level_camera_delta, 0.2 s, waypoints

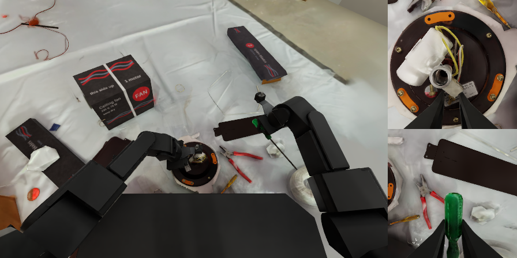R 262 555 327, -12 97 21, 87 0 50, 21. L -26 659 231, 39 92 2, 6 0 -100, 20. Base. Camera 752, 1 87 50, 100 -1 0

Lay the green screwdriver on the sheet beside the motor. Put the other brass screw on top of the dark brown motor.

R487503501500507498494 L500500500500500500501 B500500500
